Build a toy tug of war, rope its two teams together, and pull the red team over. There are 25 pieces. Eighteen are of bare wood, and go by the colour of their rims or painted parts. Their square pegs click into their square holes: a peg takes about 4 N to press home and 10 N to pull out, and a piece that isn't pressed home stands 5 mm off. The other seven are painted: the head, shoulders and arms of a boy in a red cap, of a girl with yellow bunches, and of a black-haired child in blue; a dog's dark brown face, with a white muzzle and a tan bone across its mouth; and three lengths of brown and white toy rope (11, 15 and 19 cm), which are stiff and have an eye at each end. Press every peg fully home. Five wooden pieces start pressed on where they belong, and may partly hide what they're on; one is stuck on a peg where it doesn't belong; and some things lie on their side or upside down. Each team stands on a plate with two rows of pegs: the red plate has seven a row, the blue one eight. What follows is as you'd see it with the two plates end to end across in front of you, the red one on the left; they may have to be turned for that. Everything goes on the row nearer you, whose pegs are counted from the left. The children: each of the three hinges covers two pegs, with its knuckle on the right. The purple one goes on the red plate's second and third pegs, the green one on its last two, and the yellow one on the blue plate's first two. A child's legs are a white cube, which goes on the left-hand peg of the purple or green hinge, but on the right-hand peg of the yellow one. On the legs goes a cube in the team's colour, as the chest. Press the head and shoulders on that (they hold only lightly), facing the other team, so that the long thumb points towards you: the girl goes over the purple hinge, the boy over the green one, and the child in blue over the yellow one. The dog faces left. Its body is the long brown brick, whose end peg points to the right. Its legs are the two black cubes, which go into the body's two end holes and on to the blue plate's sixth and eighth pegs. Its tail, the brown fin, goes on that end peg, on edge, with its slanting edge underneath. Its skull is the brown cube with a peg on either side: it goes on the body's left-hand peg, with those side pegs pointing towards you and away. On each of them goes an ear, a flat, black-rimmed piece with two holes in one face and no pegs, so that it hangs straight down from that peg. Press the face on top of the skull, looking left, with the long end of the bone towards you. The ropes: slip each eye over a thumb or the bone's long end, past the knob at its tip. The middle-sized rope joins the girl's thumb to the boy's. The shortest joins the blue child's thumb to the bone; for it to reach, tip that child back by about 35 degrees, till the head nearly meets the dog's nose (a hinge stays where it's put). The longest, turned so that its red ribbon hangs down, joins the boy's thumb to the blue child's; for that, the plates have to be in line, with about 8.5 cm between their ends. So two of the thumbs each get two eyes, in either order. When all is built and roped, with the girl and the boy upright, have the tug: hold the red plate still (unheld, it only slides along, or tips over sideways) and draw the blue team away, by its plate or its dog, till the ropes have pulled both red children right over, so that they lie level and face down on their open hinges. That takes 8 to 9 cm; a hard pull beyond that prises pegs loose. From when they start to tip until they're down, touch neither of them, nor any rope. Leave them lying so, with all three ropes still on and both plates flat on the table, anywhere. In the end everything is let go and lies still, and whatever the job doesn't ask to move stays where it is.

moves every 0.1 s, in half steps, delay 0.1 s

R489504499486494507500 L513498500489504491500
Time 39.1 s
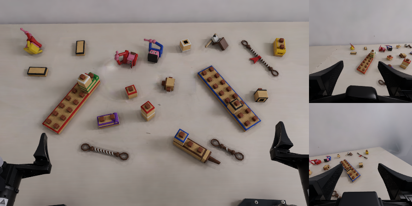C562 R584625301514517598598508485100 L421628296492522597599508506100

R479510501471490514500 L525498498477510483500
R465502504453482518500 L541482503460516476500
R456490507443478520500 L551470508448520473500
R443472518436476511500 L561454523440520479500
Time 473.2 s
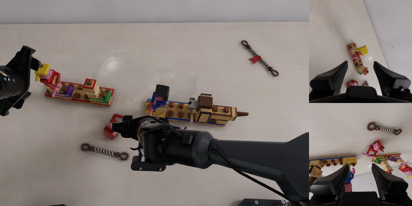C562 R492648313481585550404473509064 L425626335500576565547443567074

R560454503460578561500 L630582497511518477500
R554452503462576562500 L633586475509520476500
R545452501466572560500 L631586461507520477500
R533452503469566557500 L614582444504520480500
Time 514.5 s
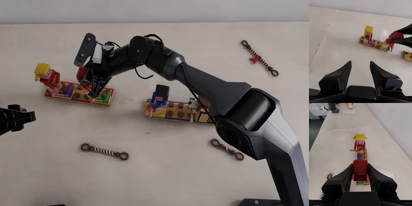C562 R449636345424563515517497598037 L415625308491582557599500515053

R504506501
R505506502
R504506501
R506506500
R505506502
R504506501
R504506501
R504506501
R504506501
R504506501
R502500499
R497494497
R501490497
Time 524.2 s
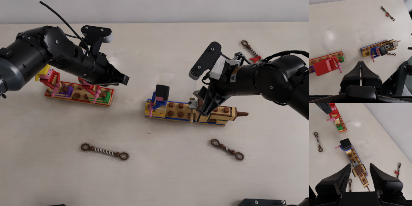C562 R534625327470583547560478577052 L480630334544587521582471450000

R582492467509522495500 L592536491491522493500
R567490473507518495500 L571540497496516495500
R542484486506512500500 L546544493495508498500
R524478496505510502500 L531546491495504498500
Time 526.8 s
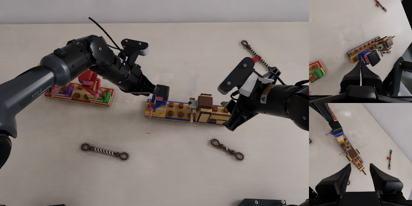C562 R546624322478582553566473570052 L494640333549586511575465444000

hold
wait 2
L512502498
L524502496
L532500495498498501500
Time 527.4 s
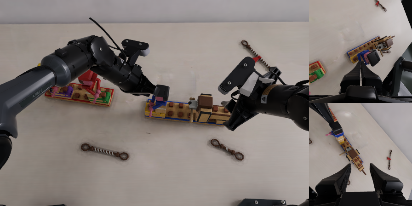C562 R546624322478582553566473570052 L496641332549587510574465443000

L536494500
L535490505
L535490505
L537490504
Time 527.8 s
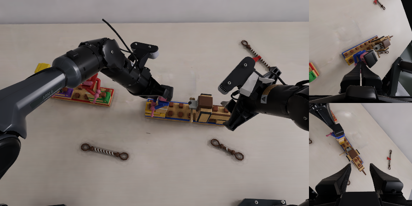C562 R546624322478582553566473570052 L501641330549587509575464444000

L538490506
L538494506
L536496507
L535500505
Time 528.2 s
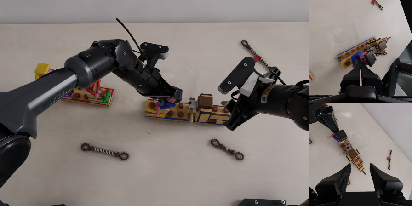C562 R546624322478582553566473570052 L507641330548587509575464444000

L535500505
L532500506506498498500
L528500507506500500500
L518496509
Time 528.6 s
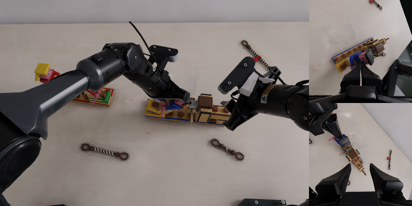C562 R546624322478582553566473570052 L512642329548587509575464444000

L510494509
L504492511
L502492512
L502492512
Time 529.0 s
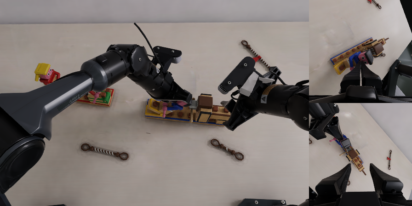C562 R546624322478582553566473570052 L513643328548587509574465443000

L502492512
L502492512
L502490512
L503492509
L502496506
L501498504
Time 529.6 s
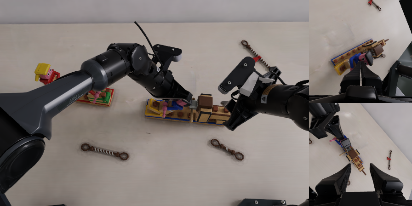C562 R546624322478582553566473570052 L514642330548587510575465443000

hold
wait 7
L489490498498502501535
L475482496498502501535
L463476498501506502524
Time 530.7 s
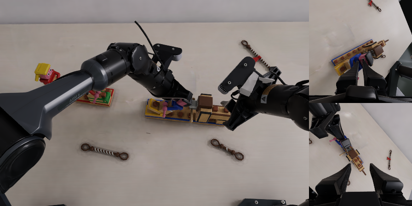C562 R546624322478582553566473570052 L513642330548587511575465443030

L453470499505510502505
L440492485513528513500
L428516468519542523500
L413540450520558533500
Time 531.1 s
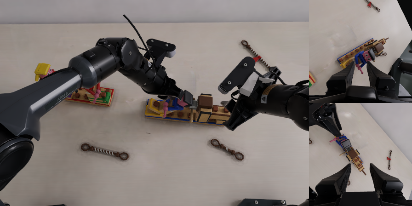C562 R546624322478582553566473570052 L506639329546588512570473434034

L403550440519566538500
L387554431519578542500
L376558422518586545500
L368558417514590546500
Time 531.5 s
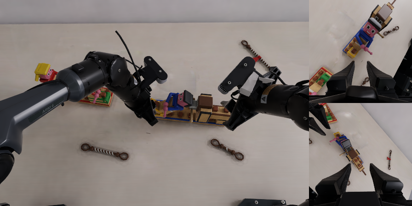C562 R546624322478582553566473570052 L490649319529595507541495409034

L366556413509588545500
L380546421505580539500
L390538428501570534500
L414530447502554523500
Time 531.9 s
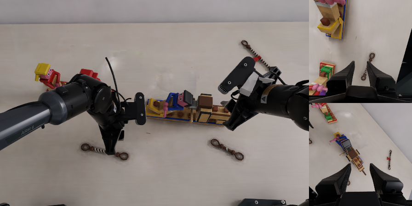C562 R546624322478582553566473570052 L471657306508600502496502400034

L431526460502542518500
L454528471499524511500
L469532479496512508500
L482524485495504504500
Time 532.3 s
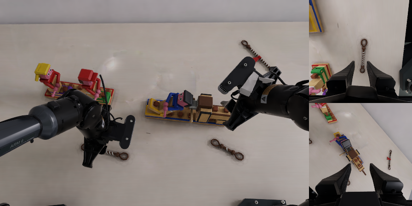C562 R546624322478582553566473570052 L463661301501600502478502402034

L486516490
L488510489
L488508489
L487508487
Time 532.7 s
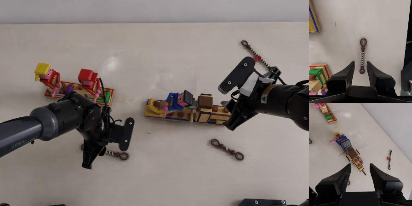C562 R546624322478582553566473570052 L463662301501600502478502403034

L487508487
L487508487
L488508489
L488508489
L489506491
L490506491
L491506493
L491506493
L491504493
L493504492
L493504492
L493504492
L493504492
L493504492
L494504494
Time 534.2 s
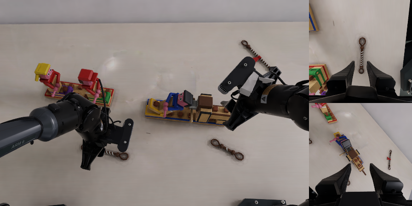C562 R546624322478582553566473570052 L462663300501600501478501403034

L494504496
L497502497
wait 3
L501516504502500499500
L506532511505500496500
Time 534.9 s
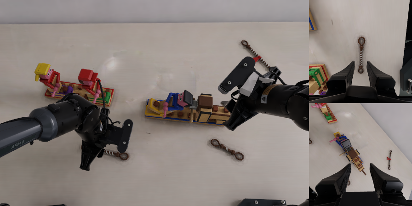C562 R546624322478582553566473570052 L461664300500600500478500403034

L505544507
L503550503502500499500
L501544496
L499536492496498501500
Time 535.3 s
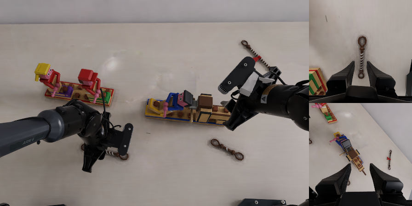C562 R546624322478582553566473570052 L461671300500600501477501403034

L500520494
L503510497
L504504501
L504502501
